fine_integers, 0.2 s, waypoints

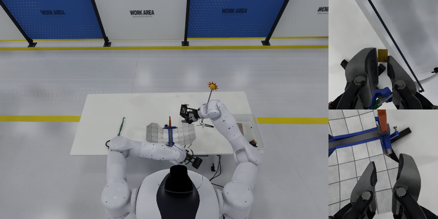R 511 -62 297, 11 70 -71, 99 -16 -1, 28. L 308 -85 131, 21 -33 -92, -79 50 -36, 11. Camera -94 26 1335, 55 3 -84, 2 -100 -3
51072,-6172,29740,-19221,-16266,-7866,2812,30840,-8495,13063,-14225,26921,-6201,1144

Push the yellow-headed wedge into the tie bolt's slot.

51981,-1839,31404,-17506,-17724,-7252,2896,30665,-6371,16139,-17826,25712,-7170,0
